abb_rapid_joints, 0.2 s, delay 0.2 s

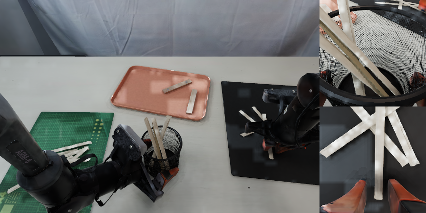R joints 3 99 -43 -2 31 16, 293 -288 28, 16 -3 -99, -19 -98 0, 21. L joints -41 120 -25 5 -65 -3, 256 -7 36, 56 -72 -42, -79 -61 0, 86. Camera -12 -14 483, 70 1 -72, 0 -100 -1
T_ROB_R: MoveAbsJ [3.5,99.1,-43.2,-2.2,30.8,15.6], vmax, fine, tool0;
T_ROB_R: g_MoveTo 20.5;
T_ROB_L: MoveAbsJ [-40.6,119.6,-24.9,4.9,-64.6,-2.7], vmax, fine, tool0;
T_ROB_L: g_MoveTo 85.9;

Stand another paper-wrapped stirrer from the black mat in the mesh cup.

T_ROB_R: MoveAbsJ [3.6,102.1,-41.7,-3.6,25.5,17.4], vmax, fine, tool0;
T_ROB_R: g_MoveTo 0.0;
T_ROB_L: g_MoveTo 78.5;
